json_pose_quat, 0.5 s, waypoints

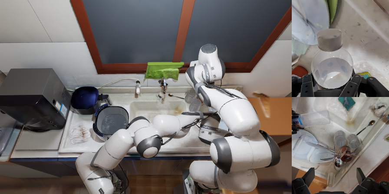R 540 -340 396, 13 -23 -96, 86 50 0, 88. L 325 -386 109, 48 3 -88, -60 74 -30, 65. Camera -124 42 1277, 54 0 -84, -1 -100 0
{"right": {"position": [0.540, -0.340, 0.396], "rotation": [0.115, 0.494, 0.859, -0.065], "gripper": 0.088}, "left": {"position": [0.325, -0.386, 0.109], "rotation": [0.237, -0.350, 0.903, -0.076], "gripper": 0.065}}

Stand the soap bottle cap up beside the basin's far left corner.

{"left": {"position": [0.315, -0.366, 0.110], "rotation": [0.233, -0.354, 0.904, -0.060], "gripper": 0.024}}
